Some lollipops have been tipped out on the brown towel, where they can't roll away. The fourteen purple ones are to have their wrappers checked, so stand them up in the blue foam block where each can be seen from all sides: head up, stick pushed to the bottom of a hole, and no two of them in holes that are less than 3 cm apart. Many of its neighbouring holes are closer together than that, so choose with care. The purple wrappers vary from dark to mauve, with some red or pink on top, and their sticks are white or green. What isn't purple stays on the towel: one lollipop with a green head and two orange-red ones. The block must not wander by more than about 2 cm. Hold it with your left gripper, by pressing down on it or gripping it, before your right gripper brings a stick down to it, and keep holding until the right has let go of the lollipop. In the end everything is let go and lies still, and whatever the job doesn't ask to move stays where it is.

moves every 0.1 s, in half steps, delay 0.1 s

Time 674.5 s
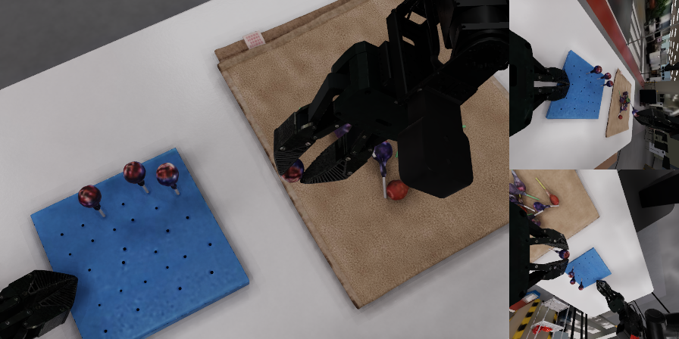C566 R501652317441579484420445523026e613586293 L444682297552562559574503432000e432618178

R410482481459550546490e509554471 L493532481491498501500
R408486480459552540490e501562469 L493532481491498501500
R400490471458556535490 L493532481491498501500
R397494473457558531490 L493534481491498501500
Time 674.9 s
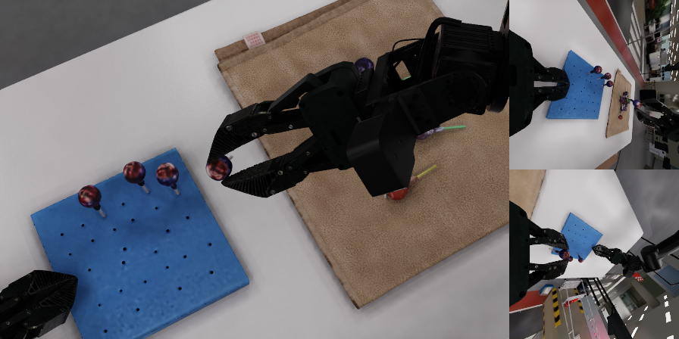C566 R481648316415553495458439567026e612597288 L444682297552562559574503432000e432618178

R393500467458560523490 L493534481491498501500
R390508470457562516490 L493534481493498504500
R381522466458562506490 L493534481493496504500
R380538469459562498490 L493534481491496501500
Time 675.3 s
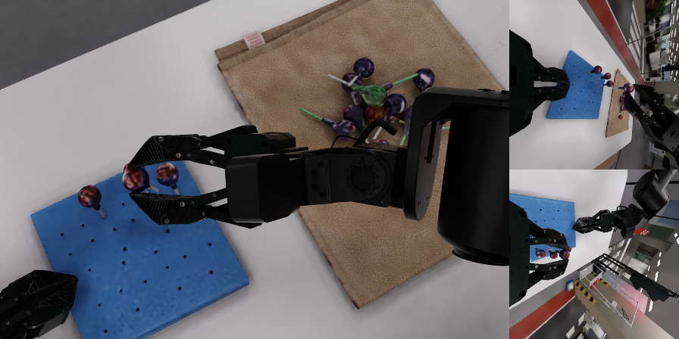C566 R459652313414546523504462592026e598611281 L444682297552562559574503432000e432618178

R403546476471538498490e367566442 L493532481491498501500
R433562488484518497490e412536454 L493532481491498501500
R470562501493510496490 L493532481491498501500
R486542498 L493532481491498501500
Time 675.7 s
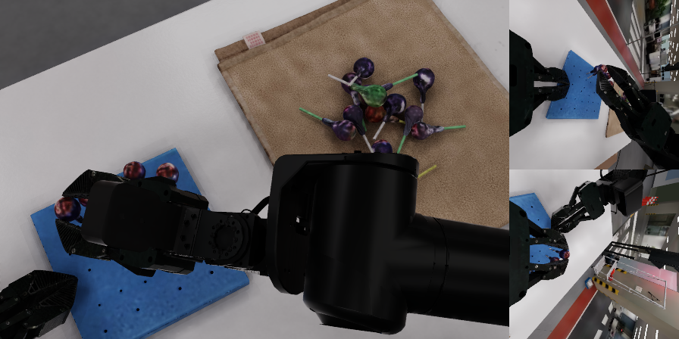C566 R443662310420551532522475594026e578622273 L444682297552562559574503432000e432618178

R496522499 L493534481491498503500
R498510493 L494534479493496504500
R495500494 L494534479493496502500
R497500495 L494534479491498501500
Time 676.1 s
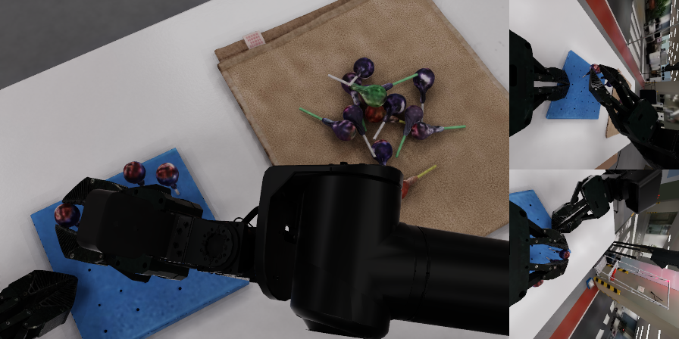C566 R443665310420551532522474594026e577622272 L444682297552562559574503433000e432618178

R497500495 L493534481491498501500
R497500495 L493534481491498501500
R497500495 L494534479491498501500
R497500495 L493532481491498503500
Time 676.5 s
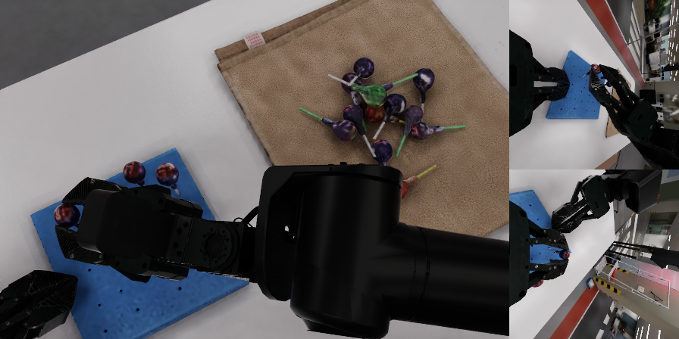C566 R443665310420551532522474594026e577622272 L444682297552562559574503432000e432618178

L493532481491498503500
L493532481491498501500
L493532481491498501500
L493532481491498503500
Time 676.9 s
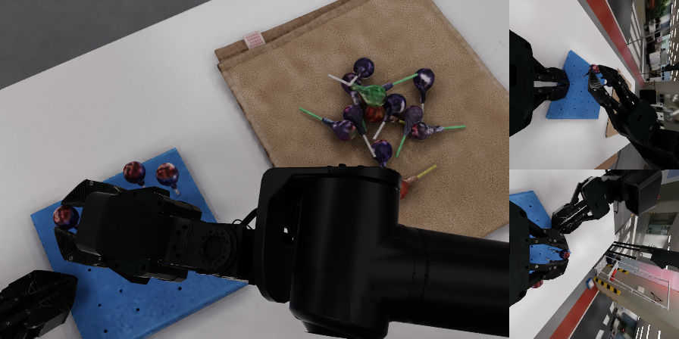C566 R443665310420551532522474594026e576622272 L444682297552562559574502432000e432618178

R500506500 L493534481493498504500
R502512501 L493532481493498502500
R504518501 L494532479493498502500
R503516503 L494534479491496501500
R501512502 L494534479491496501500
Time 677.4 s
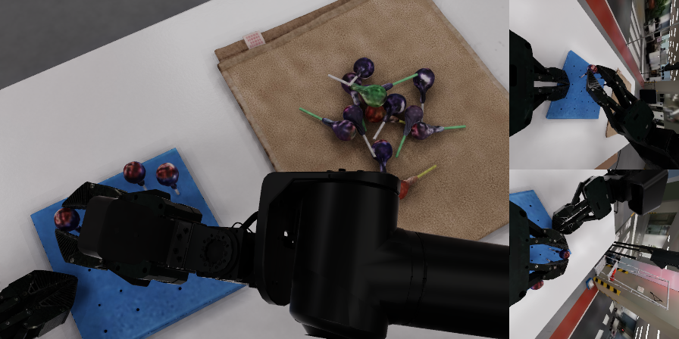C566 R443667310420551532522474594026e577623272 L444682297552562559574503432000e432618178

R500508500 L494534479491498503500
R499506498 L493534481491498503500
R500506500e501492511 L493532481491498501500
R498506501e500490513 L493532481491498501500
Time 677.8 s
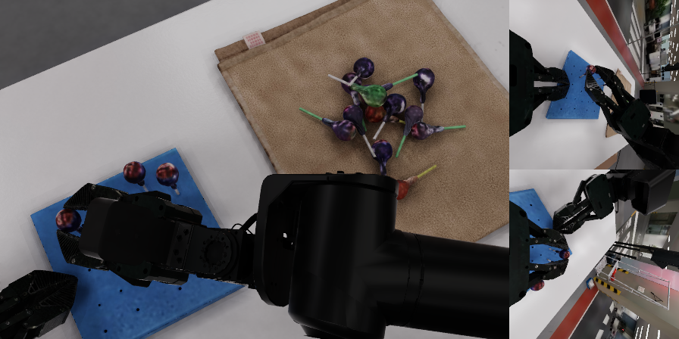C566 R443668310420551532522475594026e576623272 L444682297552562559574503432000e432618178

R499506504 L493532481491498503500
R498506501 L493534481493498504500
R498504501 L494534479493498502500
L494534479493496502500
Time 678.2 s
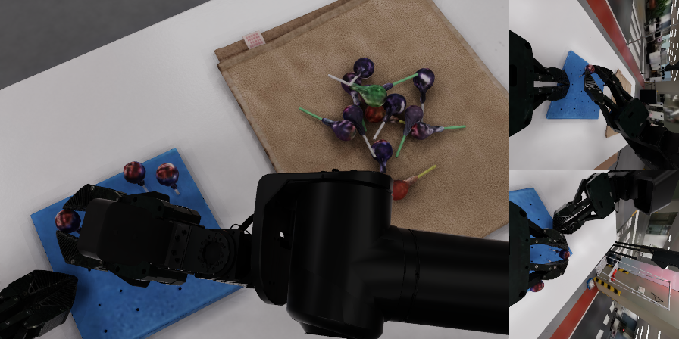C566 R442669310420551532522474594026e576622273 L444682297552562559573503432000e432618178

L494534479491496501500
L494532479491498503500
L493532481491498503500
L493532481491498501500
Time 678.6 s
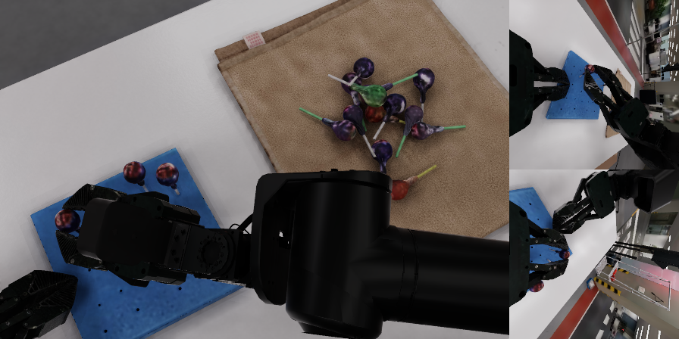C566 R442669310420551532522474594026e576622273 L444682297552562559574503433000e432618178

L493532481491498501500
L493532481491498503500
L493532481491498503500
R505502497 L493532481491498501500
R512504495 L493532481493498502500
R519506493 L493534481493498502500
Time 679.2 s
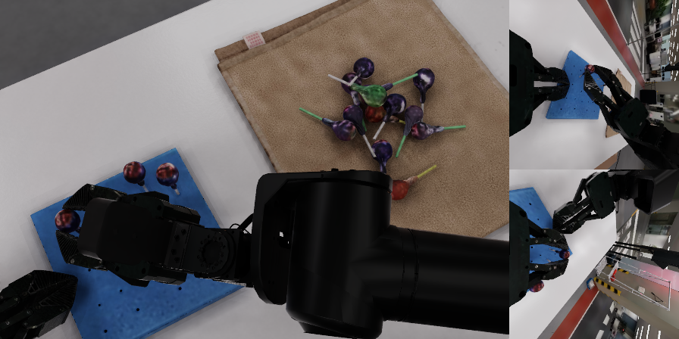C566 R443669310420551532522474594026e577622273 L444682297552562559574502432000e432618178

R521508494 L494534479491498503500
R520514496 L494534479491496503500
R518518495 L494534479491498503500
R516524496 L494534479493498502500
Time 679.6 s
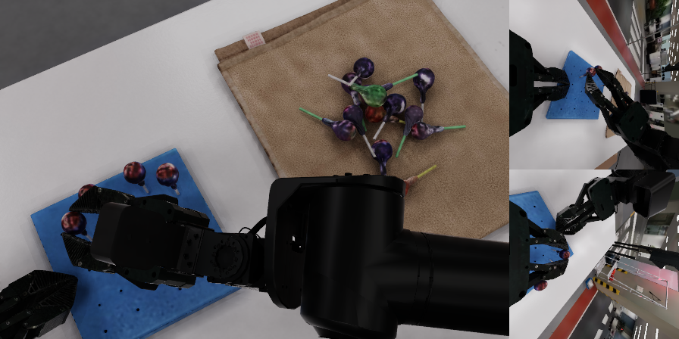C566 R445668309419549532522474594026e579622272 L444682297552562559574503433000e432618178

R514528496 L494534479493498502500
R513530498 L494534479491498501500
R513530498 L494534479491498501500
R506518500 L494536479491498501500
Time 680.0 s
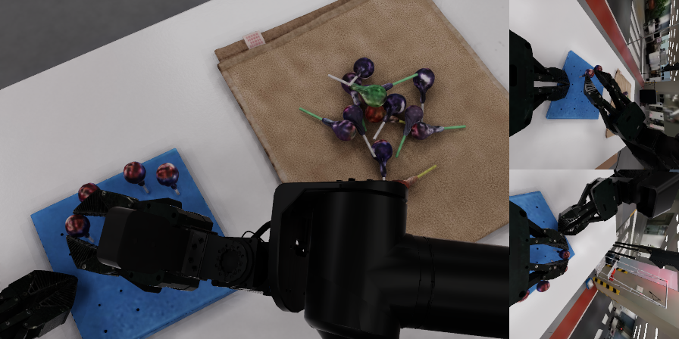C566 R445670309419549532522474594026e579622272 L444682297552562559574503432000e432618178

R499508502e495492511 L494536479491498501500
R497504503e491490514 L494534479491496503500
R499504504 L494534479491496503500
R501504502 L493534481491498501500
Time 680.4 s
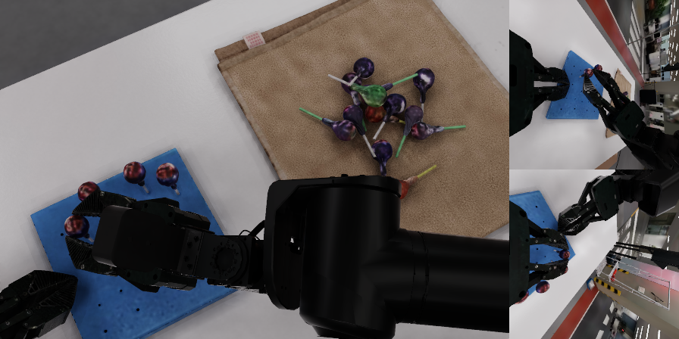C566 R444671309420551532521475594026e579622273 L444682297551562559574503433000e432618178

R503504503 L493532481491498501500
R503504503 L493532481491498501500
R503504503 L493532481491498501500
R503504503 L493532481491498501500
R504504501 L494534479491498503500
R504504501 L494534479491498503500
R503504503500500500514 L494534479491498501500
R503504503500500500507 L494534479491498501500
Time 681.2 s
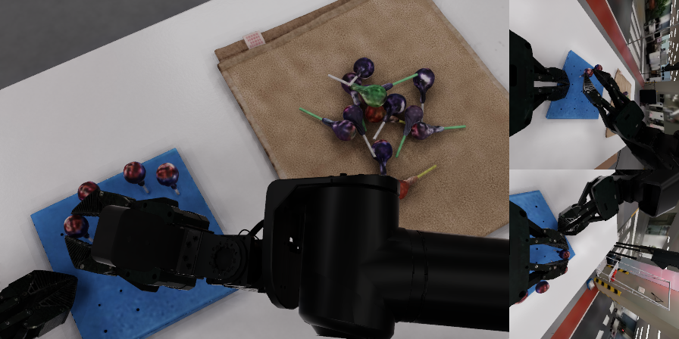C566 R444671309420551532521475594026e578621274 L444682297552562559574503432000e432618178

R504504501501502498505 L494534479491498503500
R505502506 L493534481491498503500
R505502506 L493534481491498501500
R505502506 L494532479491498501500
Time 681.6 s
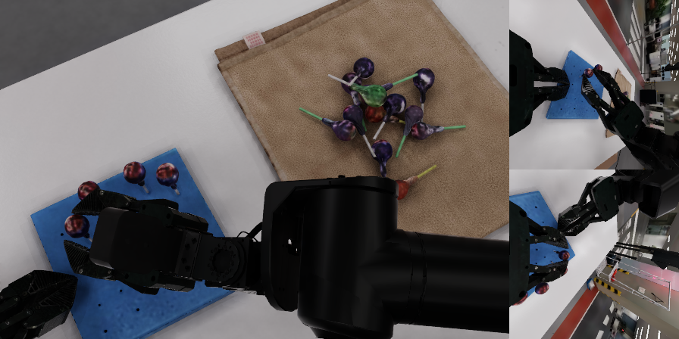C566 R444671309420551532521474594032e579621274 L444682297552562559573503432000e432618178

R517494499 L494532479491496501500
R529484494 L493534481491496503500
R544468501 L493532481493498504500
R555458506498502501500 L493532481493498502500
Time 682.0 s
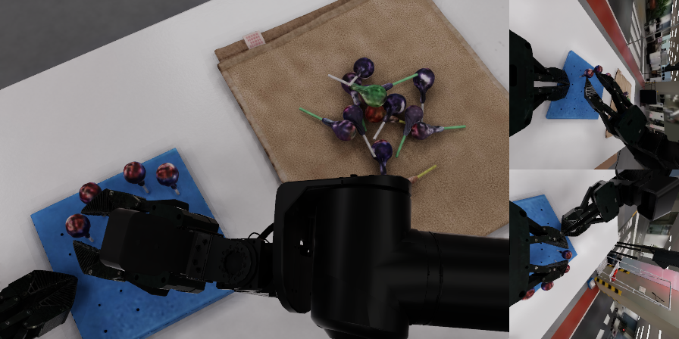C566 R449668308421552532522475594032e583622273 L444682297552562559574502433000e432618178

R587460531490528497500 L493532481493498502500
R613464547484550491500 L494534479491498501500
R620470552482554490500 L494534479491498501500
R620478560480558492500 L494534479491498501500
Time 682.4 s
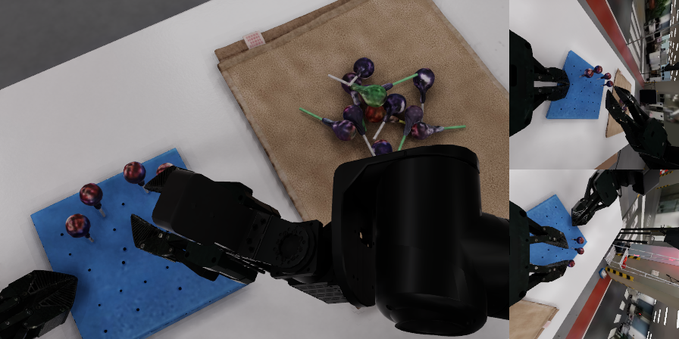C566 R471662317436560548547481586032e589624269 L444682297552562559574503432000e432618178

R621488562478560491500 L494534479491496501500
R622492567476558489500 L493534481491496501500
R621498569474556490500 L494534479491498503500
R623502569474556490500 L494534479491498503500
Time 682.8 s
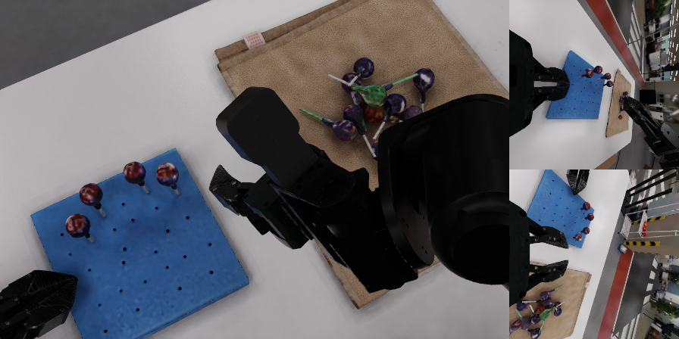C566 R496660329465574557577488562032e581629260 L444682297552562559574503432000e432618178

R626508568470554489500 L493532481491498503500
R621508571469550491500 L493532481491498501500
R629514577469548491500e646420637 L493532481493498502500
R622514573468542494500e705382657 L493532481493498502500
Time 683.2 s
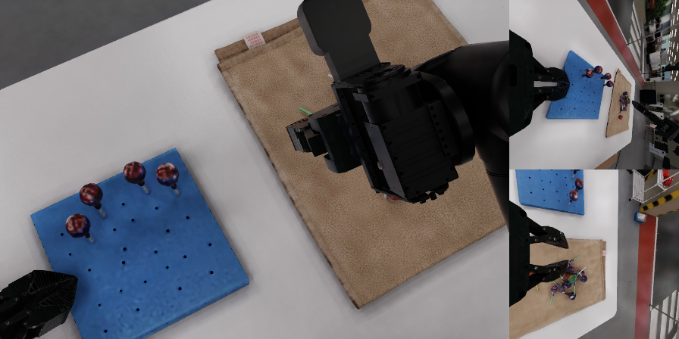C566 R516660342485586549593496535032e579623267 L444682297552562559574502432000e432618178

R659532574465542485500e670378628 L494534479491498503500
R680538582464544483500e596398584 L494534479491498503500
R631522572475530492500 L494534479491498503500
R583516551481520500500 L493534481491498501500
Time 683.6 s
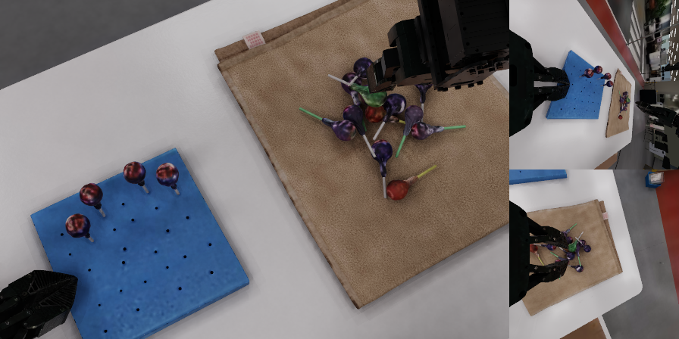C566 R544666356501596529599496512032e601607285 L444682297552562559574503432000e432618178

R556516534487512500500 L493532481491498501500
R536514526493506502500e515464519 L493532481493496504500
R517508512e517474514 L494532479493496504500
R515502505 L494532479491498501500
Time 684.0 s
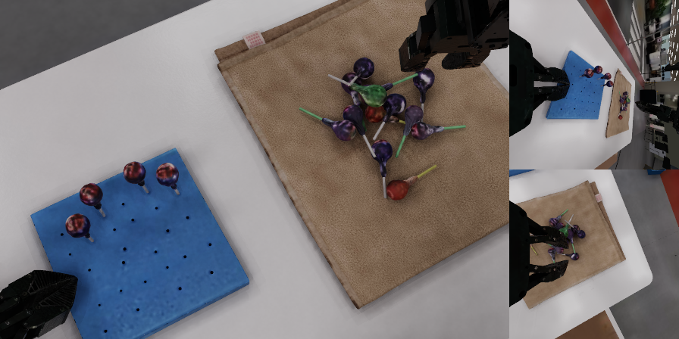C566 R553669362501597523600497506032e602601289 L444682297551562559574503433000e432618178

L494534479491498501500
L493534481491498501500
L493534481491498501500
L493534481491498501500
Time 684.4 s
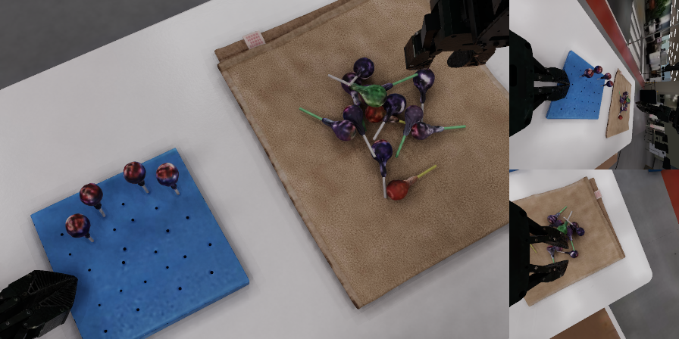C566 R553669361501597523600497506032e603600290 L444682297552562559574503432000e432618178

L493534481491498501500
L493532481493498504500
L493532481493498504500
L493532481493498504500
R499524510501516504500 L493532481491498501500
R497550522500530506500 L493534481491498501500
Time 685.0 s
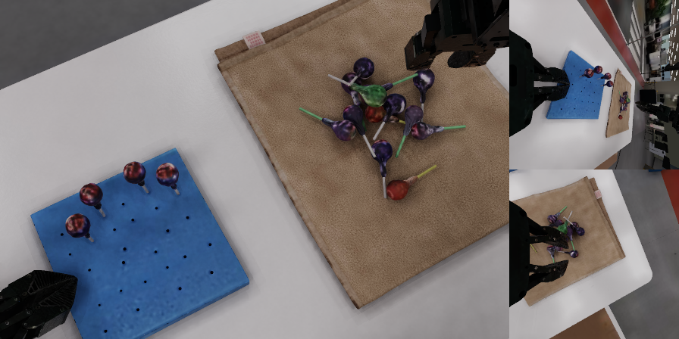C566 R553670363501597524600499501032e602601289 L444682297552562559574502432000e432618178

R500556515498526506500 L493534481493496504500
R499546510499516504500 L493534481493496504500
R501534509499508502500 L493532481491498501500
R501526504 L493532481491498501500
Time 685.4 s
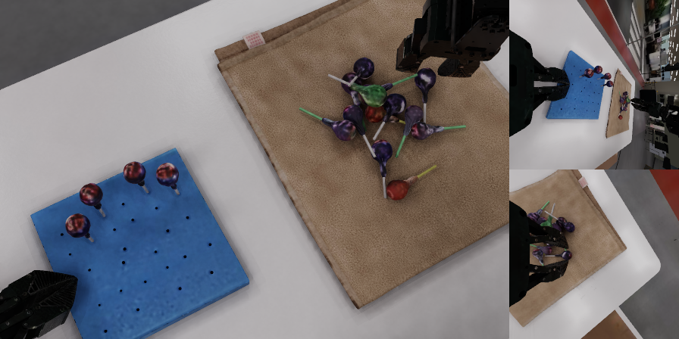C566 R553680366501597523599502488032e600604288 L444682297552562559574503432000e432618178

R499516502 L493532481491498501500
R499510502 L493532481491498501500
R499504502500500500468 L493532481491498501500
R500502500501500498468 L493534481493496504500
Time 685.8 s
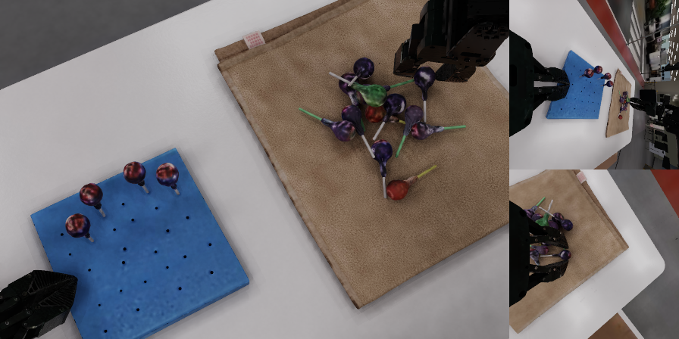C566 R553682366501597523599502488027e599604289 L444682297552562559574502432000e432618178

R500500500500500500474 L493534481493496504500
R498500499500500500474e503492505 L494534479491498501500
R498500499500500500474 L493532481491498501500
R501490498 L493532481491498501500
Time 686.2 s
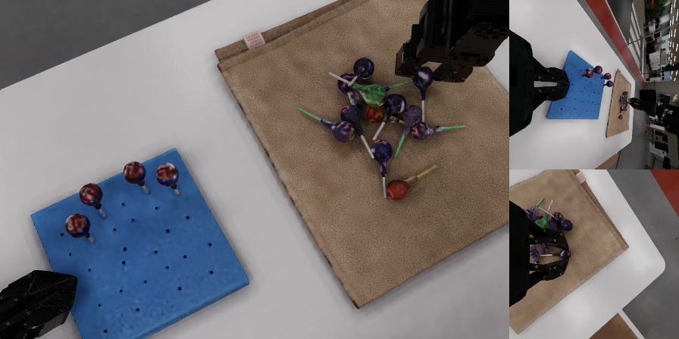C566 R552682366501597523599502488027e600603289 L444682297552562559574503432000e432618178

R502480494 L493532481491498501500
R505462491 L493532481491498501500
R507448490 L493534481491498501500
R507446492 L493534481491496503500
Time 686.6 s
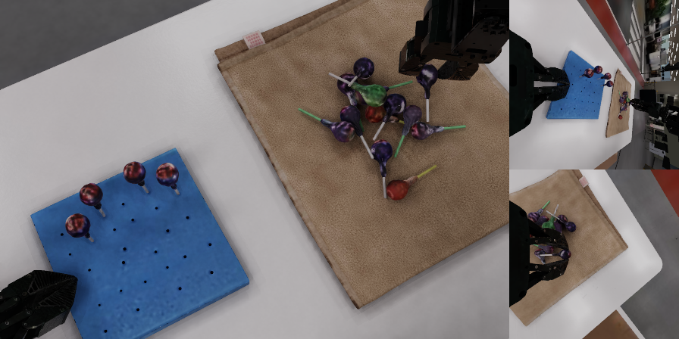C566 R553675364501597522599501488027e603603288 L444682297552562559573502432000e432618178

R504450493 L493534481493496504500
R504464495e522480505 L493532481493498502500
R502476499e520476508 L493532481493498502500
R504490499 L493532481491498501500
